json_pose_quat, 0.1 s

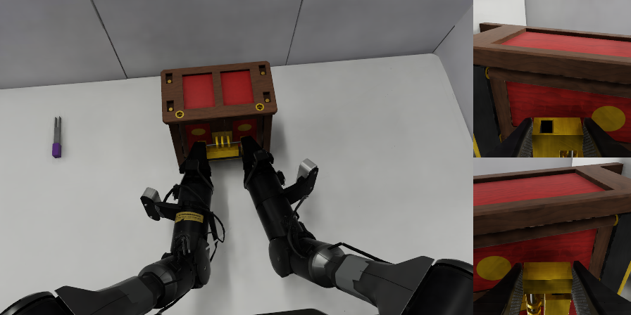R 421 -45 132, 95 22 -24, -25 -1 -97, 35. L 417 49 133, 96 -13 -23, 23 0 97, 36. Camera 156 6 760, 37 -4 -93, -9 -100 1
{"right": {"position": [0.421, -0.045, 0.132], "rotation": [0.490, -0.605, 0.505, -0.373], "gripper": 0.035}, "left": {"position": [0.417, 0.049, 0.133], "rotation": [0.474, 0.583, 0.523, 0.402], "gripper": 0.036}}

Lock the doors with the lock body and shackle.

{"right": {"position": [0.416, -0.033, 0.133], "rotation": [0.495, -0.615, 0.493, -0.367], "gripper": 0.000}, "left": {"position": [0.412, 0.029, 0.132], "rotation": [0.480, 0.595, 0.517, 0.385], "gripper": 0.000}}
